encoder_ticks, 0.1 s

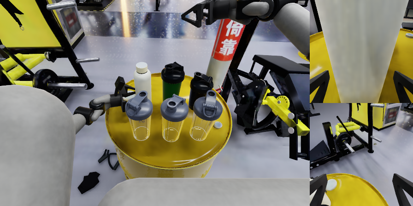R joints -50 38 -24 -93 52 32 -32, 678 -70 381, 57 78 -27, 81 -59 1, 89. L joints -18 38 -27 -73 37 -20 -60, 574 124 65, 33 -93 -13, -94 -34 1, 89. Torso joints 689. Base. Camera 63 59 545, 70 0 -71, 0 -100 1
1478,2478,1780,985,2637,2411,1684,89,1845,2480,1738,1214,2471,1825,1363,89,689,0,0,2048

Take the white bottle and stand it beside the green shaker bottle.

1478,2478,1780,985,2637,2411,1684,90,1853,2513,1746,1206,2490,1818,1348,90,689,0,0,2048
